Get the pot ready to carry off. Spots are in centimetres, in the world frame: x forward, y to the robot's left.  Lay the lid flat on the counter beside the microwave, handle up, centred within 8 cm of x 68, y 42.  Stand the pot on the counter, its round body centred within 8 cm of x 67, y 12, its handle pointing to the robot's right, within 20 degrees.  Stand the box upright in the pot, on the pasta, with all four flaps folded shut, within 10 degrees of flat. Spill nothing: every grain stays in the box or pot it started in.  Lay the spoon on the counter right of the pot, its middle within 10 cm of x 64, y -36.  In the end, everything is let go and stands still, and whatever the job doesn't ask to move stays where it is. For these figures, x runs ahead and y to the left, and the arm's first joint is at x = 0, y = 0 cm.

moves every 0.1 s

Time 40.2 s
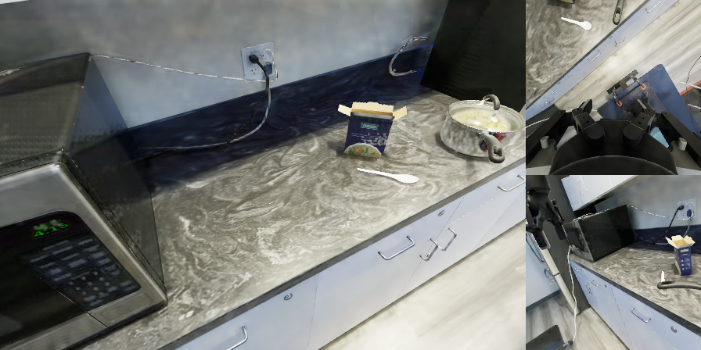C542 R601547304500600497598499478085

R501499506
R503497521
R506495544
R511496568
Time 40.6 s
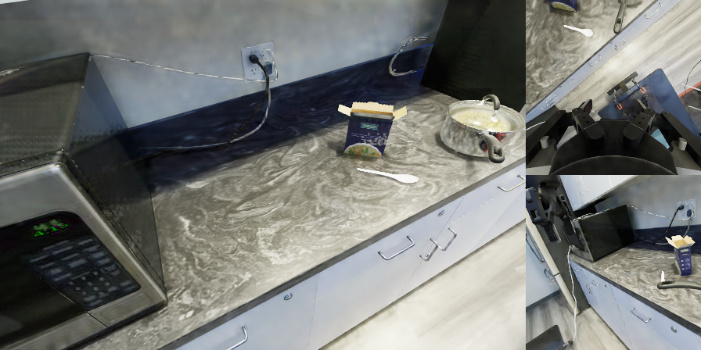C542 R602545314500600497598500478085

R517499588501501500500
R524506603
R532514613
R540525618500501500500
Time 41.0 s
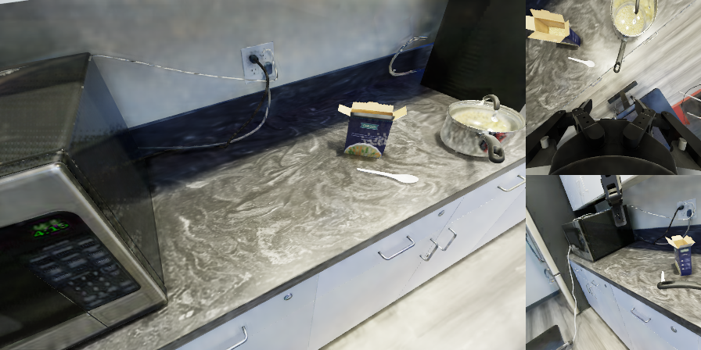C542 R611548351500600499597500477085

R546536618
R551545612
R553551602500501500500
R552553588
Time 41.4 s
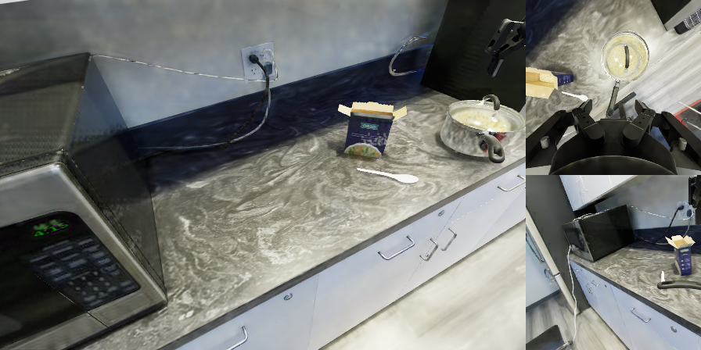C542 R629563391500600499597500476085

R546551571
R537542551500500500500
R524528530
R511514513
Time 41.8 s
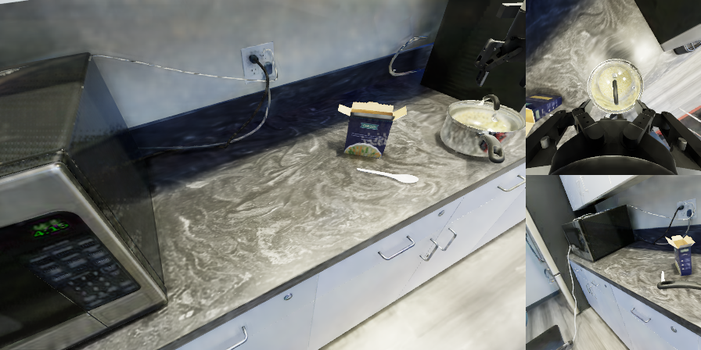C542 R641576409500600500597500475085

R503505503
R501503500
R501503499
R501503499
R501503499
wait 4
R501505500500498500460
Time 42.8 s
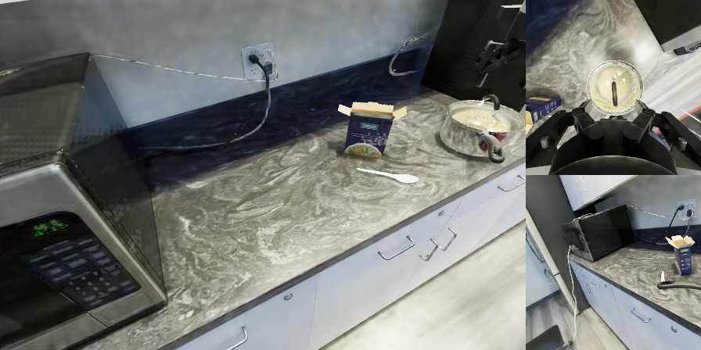C542 R642577409500600500597500476084

R502508501500495500460
R503509502500494500460
R502508501500496500470
R501509500500498500486
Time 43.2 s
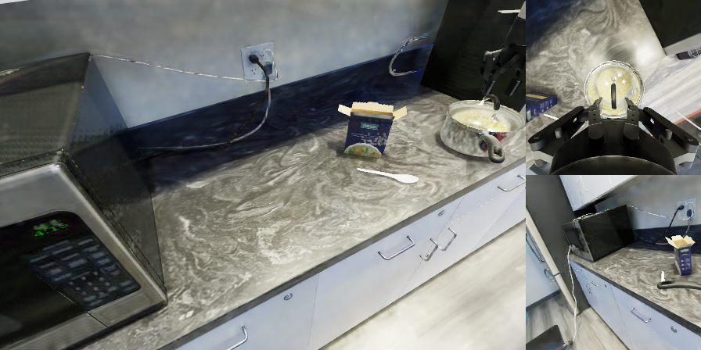C542 R643580409500600500598500481040

R500509500500498500495
R501508500
R501506500
R500506500
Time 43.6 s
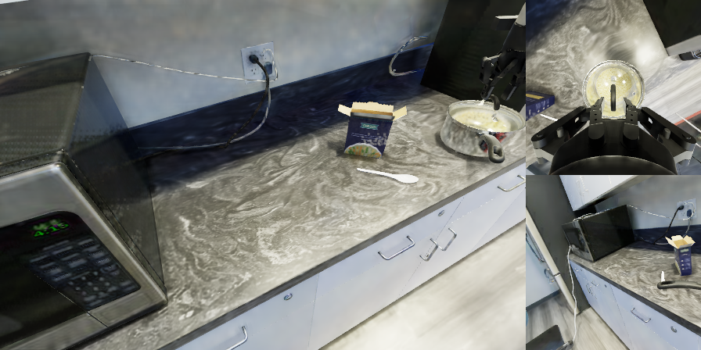C542 R643582409500600500599500483038

R500505501500499500500
R500506500
R500505500
R499505500500499500500
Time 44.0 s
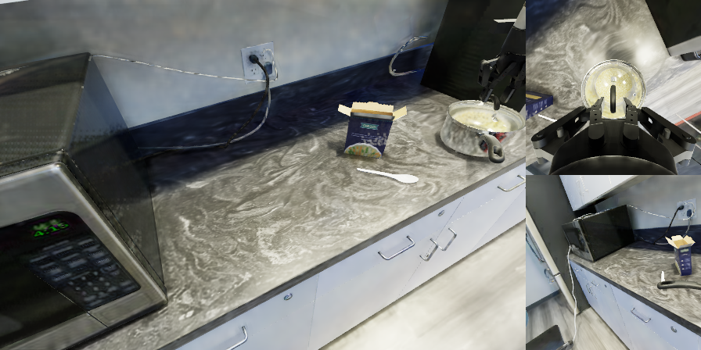C542 R643584409500600500599500484038

R500503500
R500503500
R499503500
R499503500
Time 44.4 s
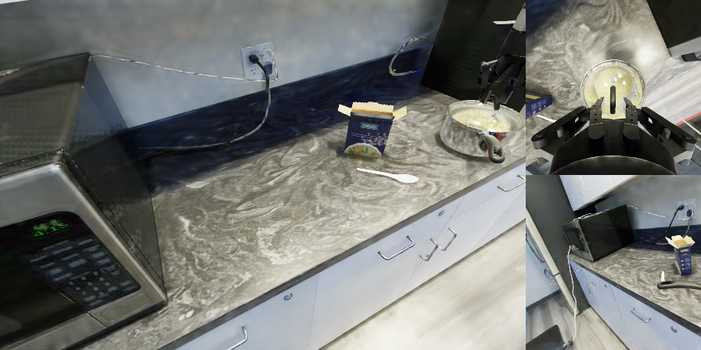C542 R643585409500600500599500484038

R499503500
R499503500
R499503500
R499503500
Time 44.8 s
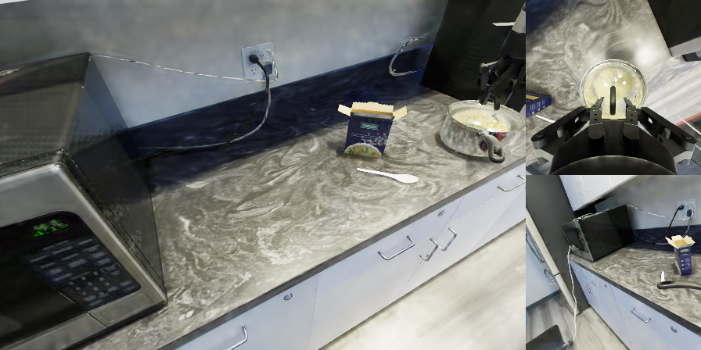C542 R643586409500600500599500484038

R499504500
R499504500
R499504500
R499503500
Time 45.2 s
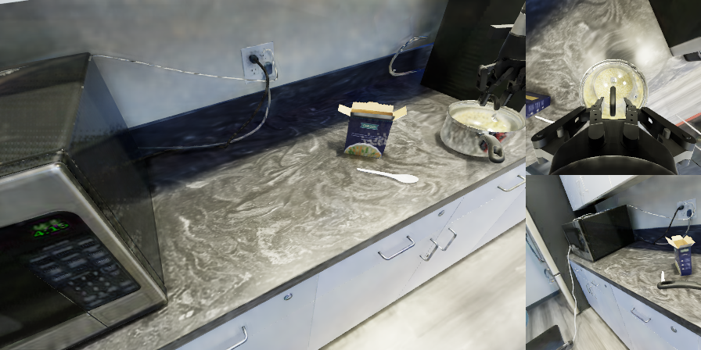C542 R643587409500600500599500484038

hold
hold
hold
hold
R499500500500500500462
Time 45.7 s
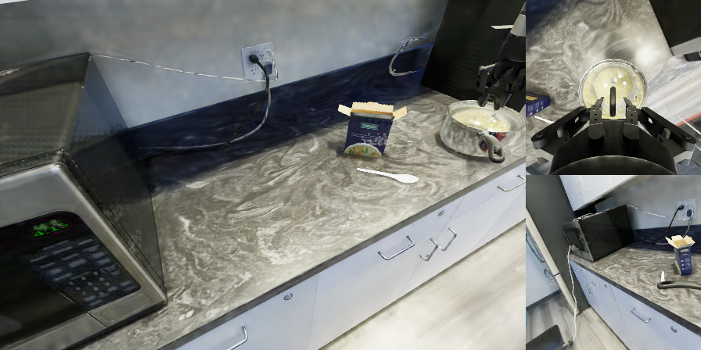C542 R643587409500600500599500484037

R499500500500500500462
R499500500500500500464
R499500500500500500479
R500500500500500500488
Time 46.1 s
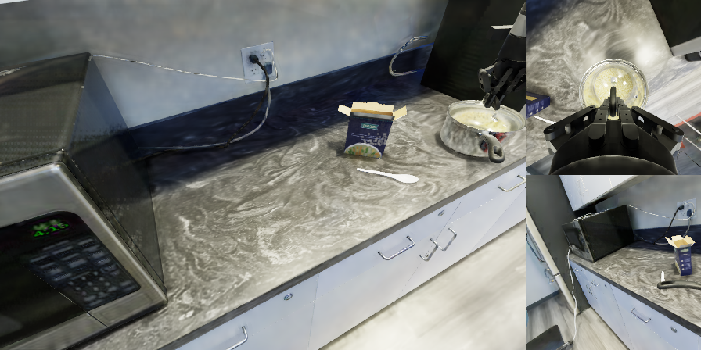C542 R643587409500600500599500484012

R500500500500500500488
R500500500500500500488
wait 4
R500494500
R500488500
R500483500
R500480501
R500478501
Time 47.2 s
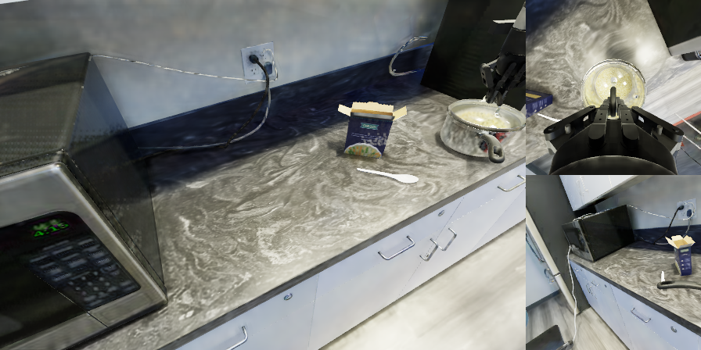C542 R643584409500600499599500484012

R500477501
R500482501
R500488501
R500492501
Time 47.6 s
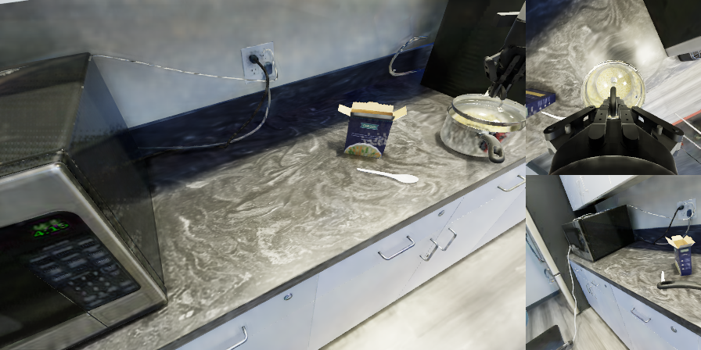C542 R643580409500600499599500484012

R500493501
R500493501
R500493501
R500495501
R500497501
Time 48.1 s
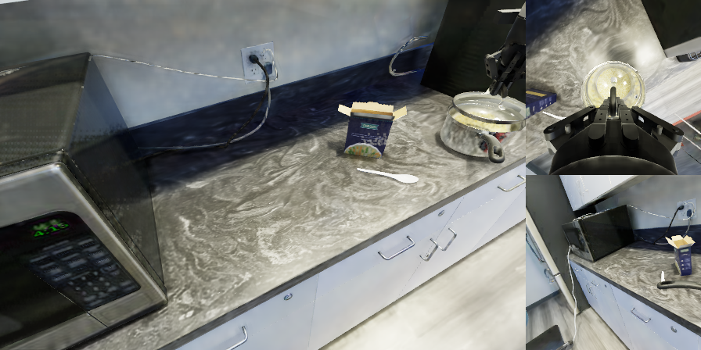C542 R643579409500600500599500484012

R500498500
hold
hold
hold
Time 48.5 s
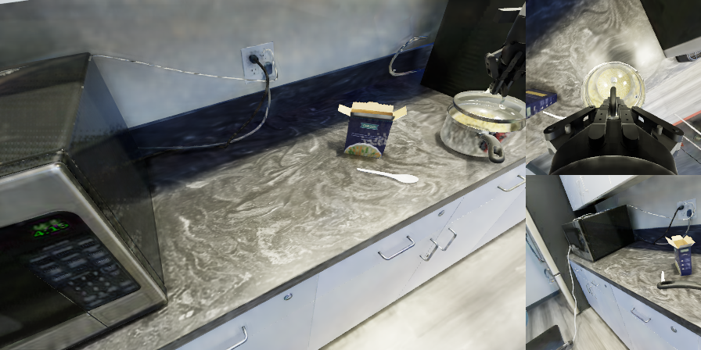C542 R643578409500600500599500484012

hold
R480495491500498500490
R431484464500492500490
R378472425500486500490
R405478438500489500490
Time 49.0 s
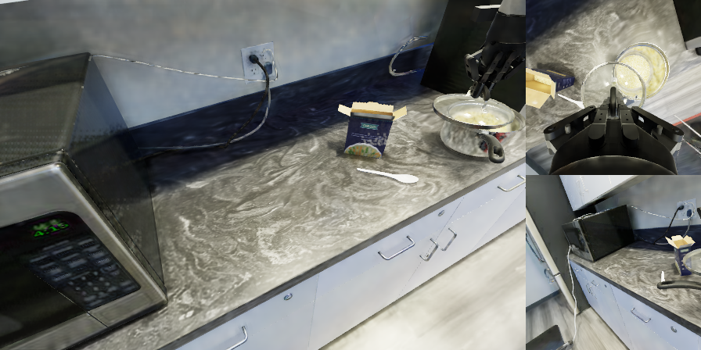C542 R616572394500600500600500495012

R406480422500488500490
R415485415500487500490
R427488425500489500490
R462494456500494500490
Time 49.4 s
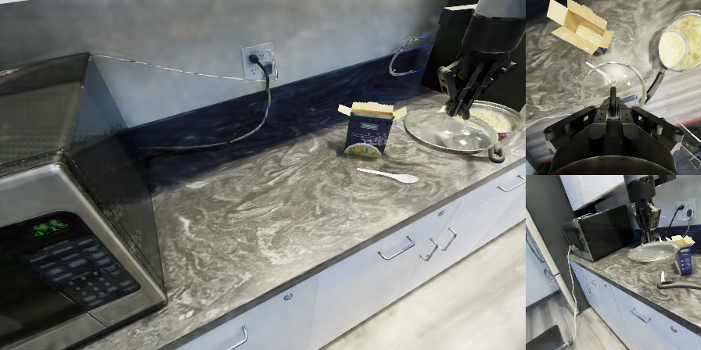C542 R589566368500600500600500509012

R488499485
R491500488
hold
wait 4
R492503502500499500490
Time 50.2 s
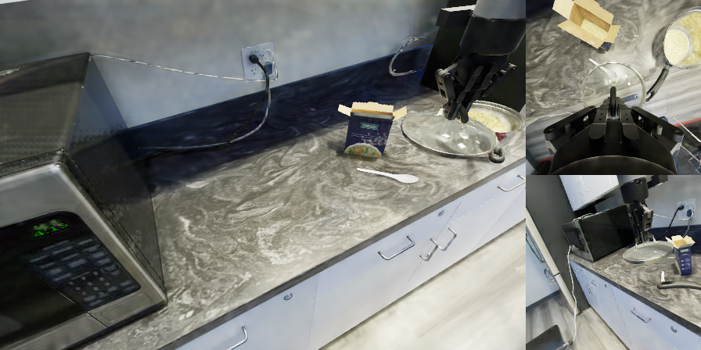C542 R586566365500600500599500510012

R469507505500495500490
R435513509500490500490
R400521508500485500490
R371530500501481500490
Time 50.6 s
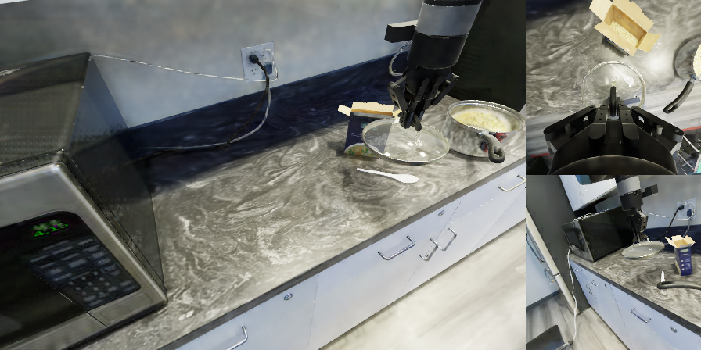C542 R567571367500600499598500520012

R351538485501478500490
R399526485501486500490
R396530472500486500490
R385537457500484500490
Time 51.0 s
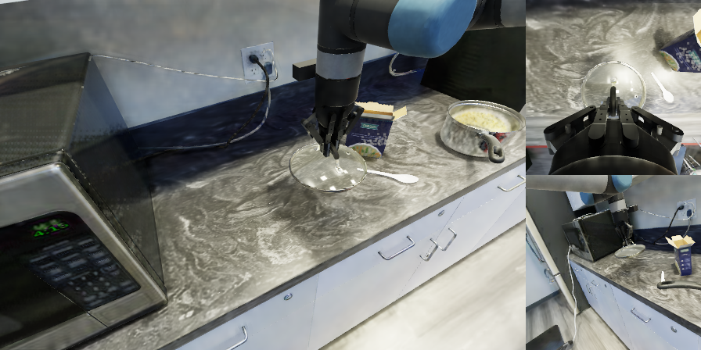C542 R527582362500600500592500539012

R398532461500486500490
R410532454500487501490
R416533448500488501490
R403540435501485501490
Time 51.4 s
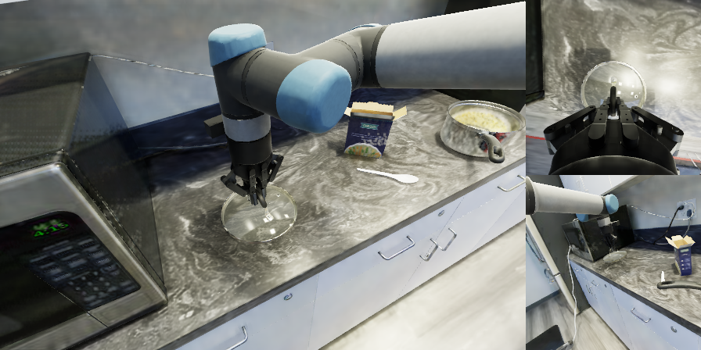C542 R483598341500600499581500559012

R440526455501491500490
R473511479501496500490
R492501494
R498499499
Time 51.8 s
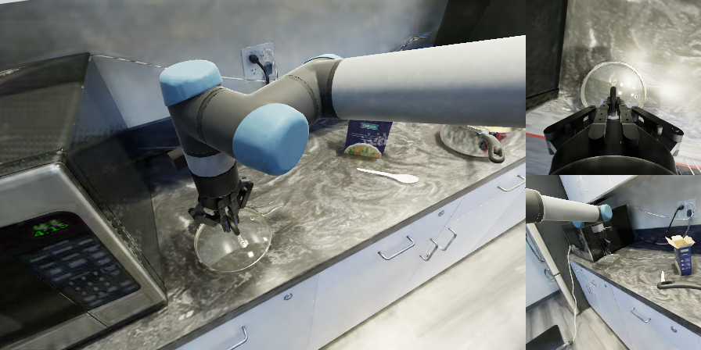C542 R473603333500600500578500563012

R498499499
R498498500
R498498500
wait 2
R500503500
R500505500
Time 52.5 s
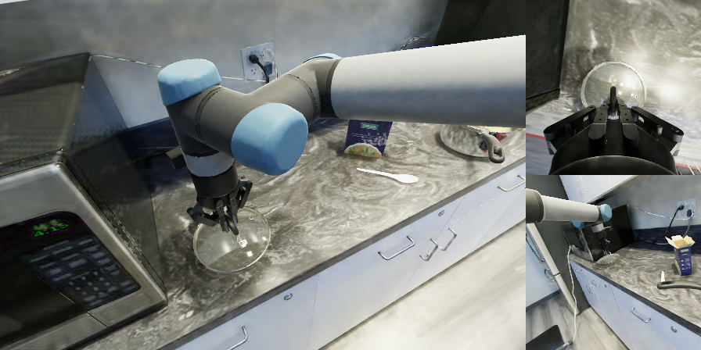C542 R472602333500600500578500563012

R500506500
R500505500
R500506499
R500506499
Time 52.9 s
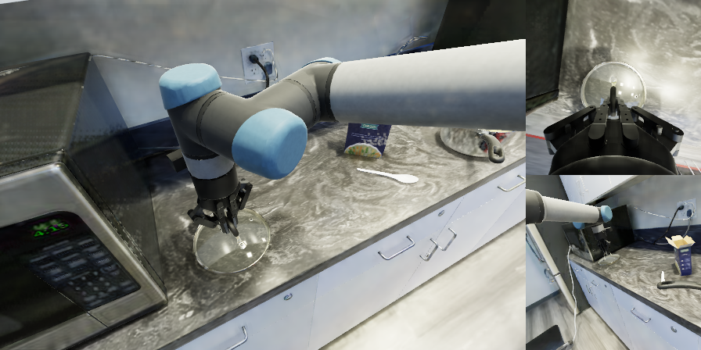C542 R472604333500600500578500563012

R501506499
R501505500
R501505500
R501505500
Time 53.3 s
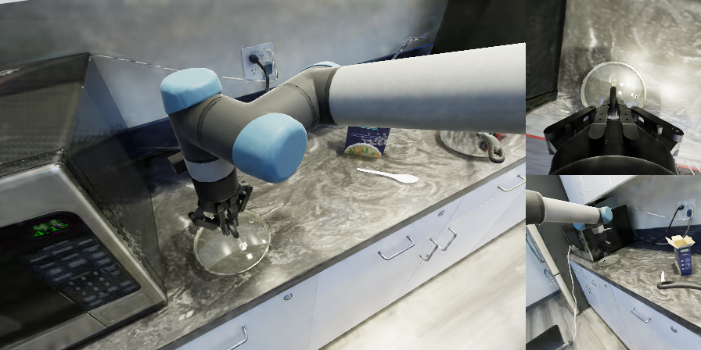C542 R472605333500600500578500563012

R501504500
R501505500
R501505500
R501505500
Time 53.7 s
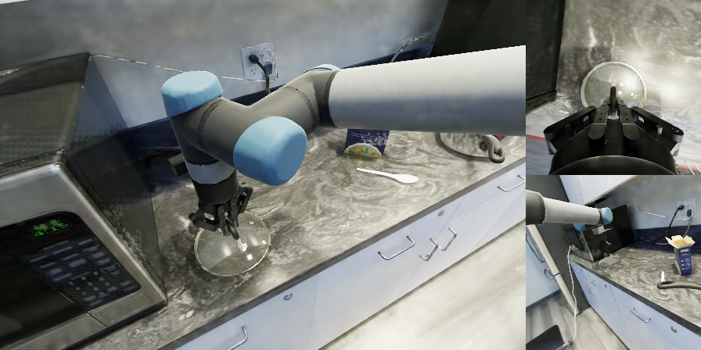C542 R472606333500600500578500563012

R501505500
R501505500
R501505500
R501504500
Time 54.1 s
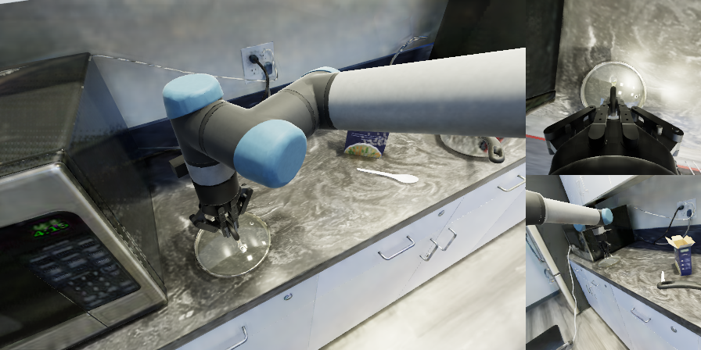C542 R472607333500600500578500563012

R501503500
R501503500
R501502500
hold
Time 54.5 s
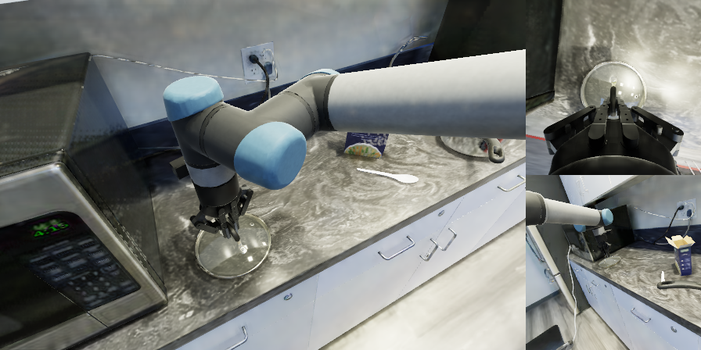C542 R472608333500600500578500563012

hold
hold
hold
R500499500500500500526
R500499500500500500526
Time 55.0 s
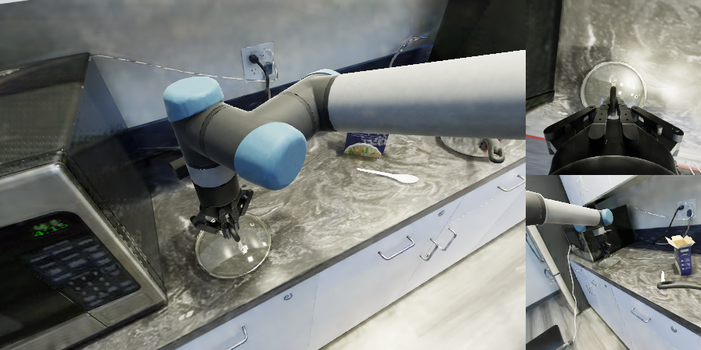C542 R472608333500600500578500563017

R500498500500500500526
R500497500500500500516
R500491500
R500485500
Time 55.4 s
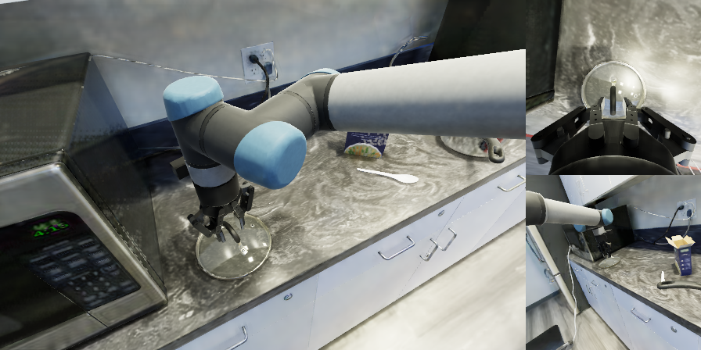C542 R472607333500600500578500563038

R500480501
R499479501
R499478501
R499478500
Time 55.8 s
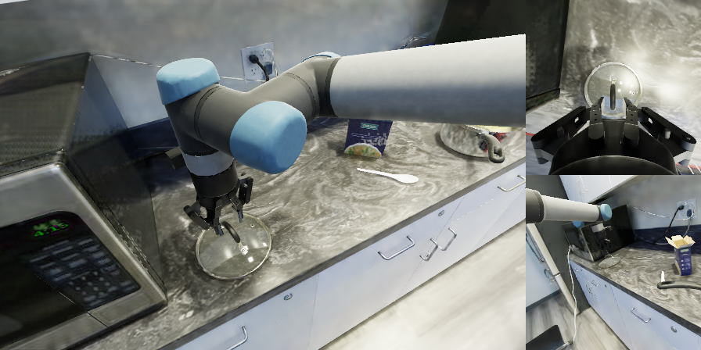C542 R472601333501600500578500563038

R500478500
R500481500
R499487500
R499492500
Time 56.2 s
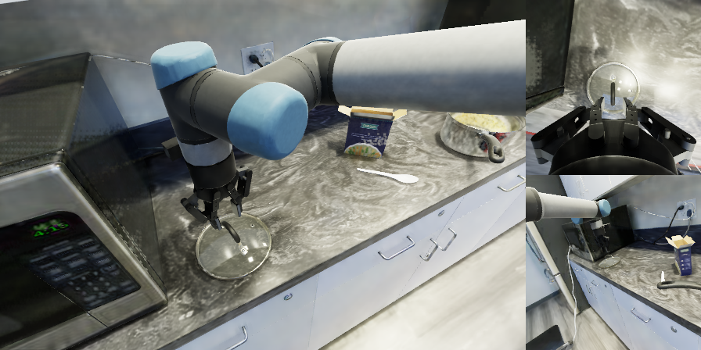C542 R472597333501600500578500563038

R499495500
R500496500
R500496500
R500497500
R500498500
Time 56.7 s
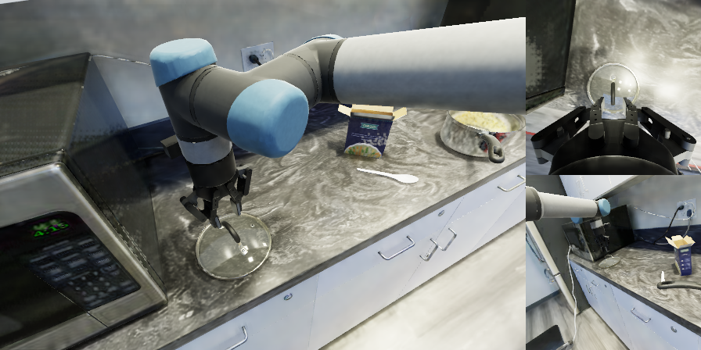C542 R472596333500600500578500563038

hold
R511494512500503500500
R543483543500511499500
R591468581501523497500
R575476564501519497500
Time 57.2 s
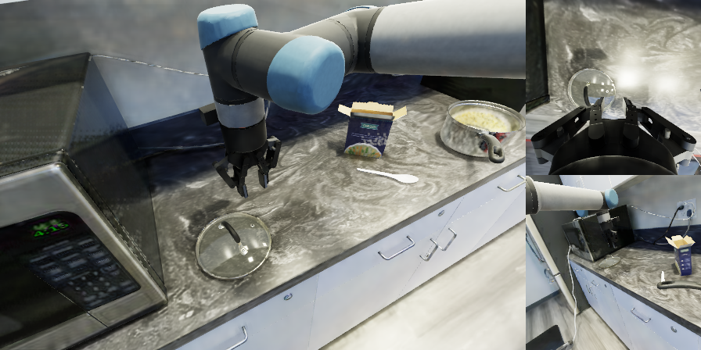C542 R491589350502600501587498549038

R600470570501524496500
R630464574501529495500
R617469564501526496500
R619471549501526496500
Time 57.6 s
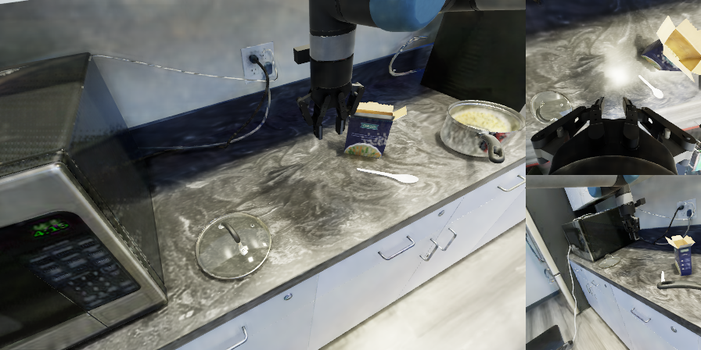C542 R530577373507600501598493520038

R623471538501526496500
R608475532500523497500
R582482517500517497500
R554490508499512498500
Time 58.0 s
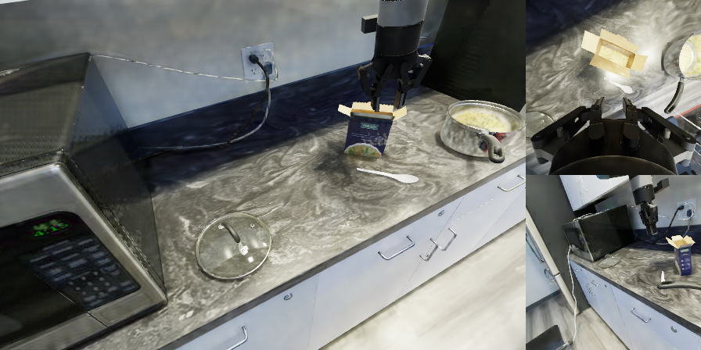C542 R565568384511599499599489495038

R545492506500510498500
R511500500
R501503499
R500502499
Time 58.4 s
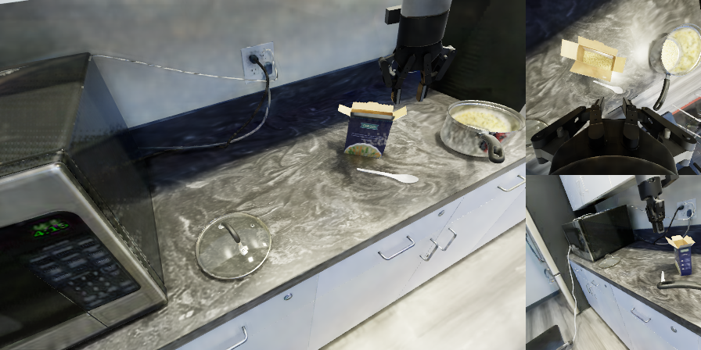C542 R572566384512599499599488489038

R500502499
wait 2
R512507513500503500500
R544521545500511500500
R588540579500520500500
R621555595500527500500
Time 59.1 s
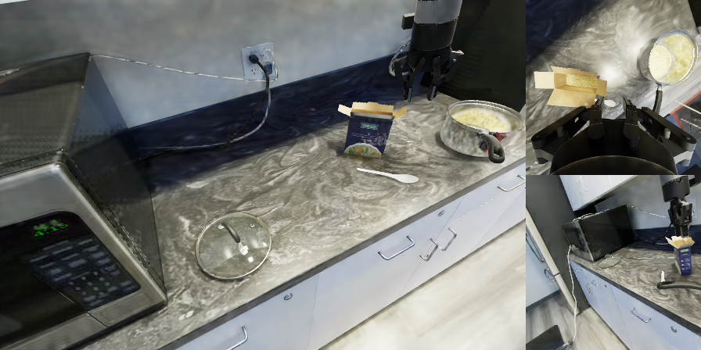C542 R592576402512599497596488473038

R585539561500518500500
R579536547500516499500
R558526530500511499500
R549522526500509500500
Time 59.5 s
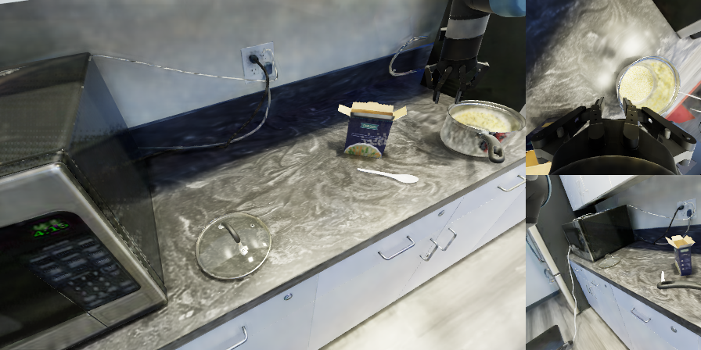C542 R621588419512599494588487455038

R513507507
R501502502
R501501502
R501501501
R501502501
R501502501
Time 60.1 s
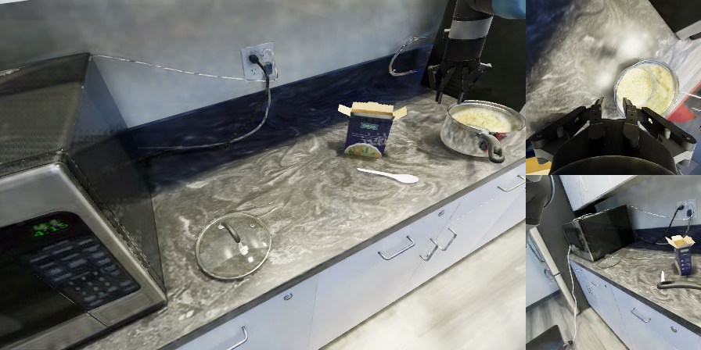C542 R622589420511599494588487454038

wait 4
R503505500500501500500
R506509500500502500500
R507513500
R505514499499502500500
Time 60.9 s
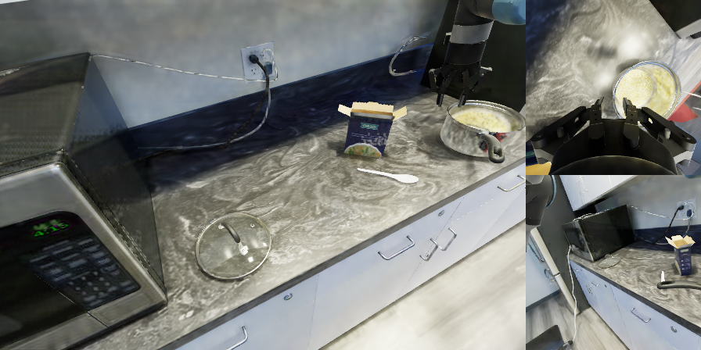C542 R624592420511599494587487453038

R502511499
R501510499
R501510499
R501512499
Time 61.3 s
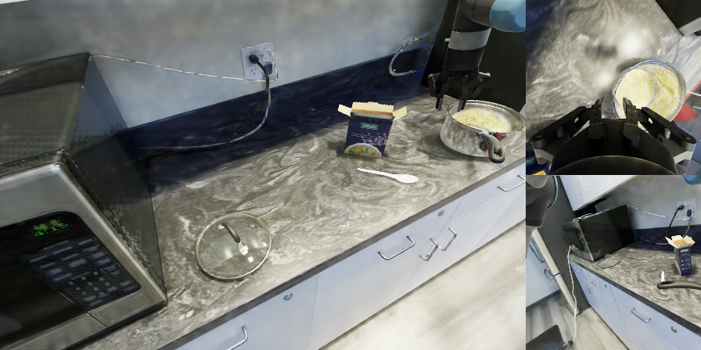C542 R625595420511599493587487452038

R501511499
R501510499
R501509498
R501508499
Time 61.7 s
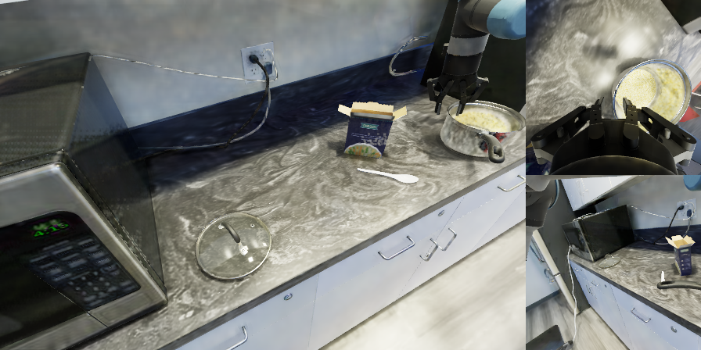C542 R625598420511599493587487452038

R501507499
R501507499
R501506499
R500506499
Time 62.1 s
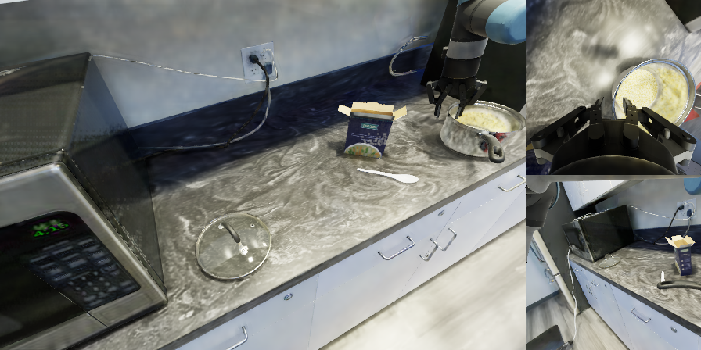C542 R625600420511599493587487452038

R500505499
R500505499
R500505499
R500504499
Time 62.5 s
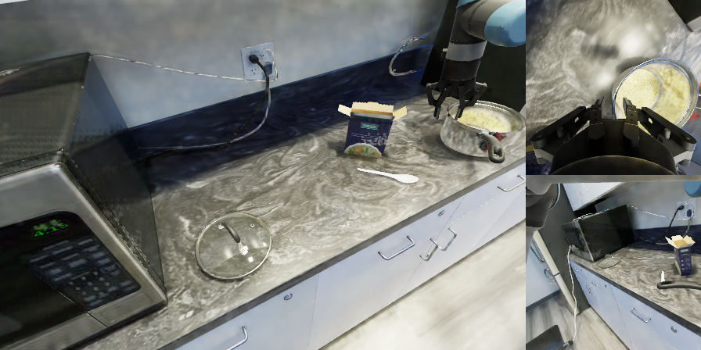C542 R625602420511599493587487452038

R500504499
R501504499
R501505499
R501505499
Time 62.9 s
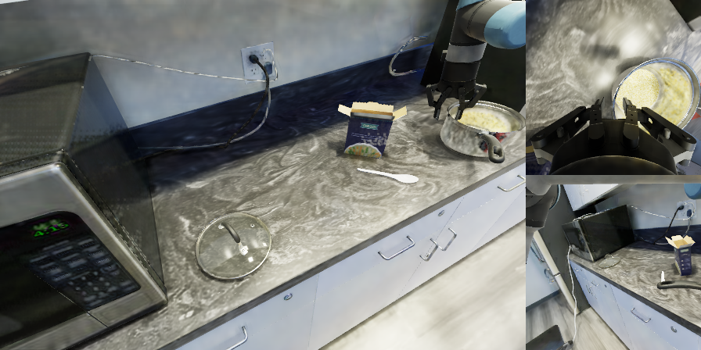C542 R626602420511599493587487452038

R500504499
R500504499
R500504499
R500505499
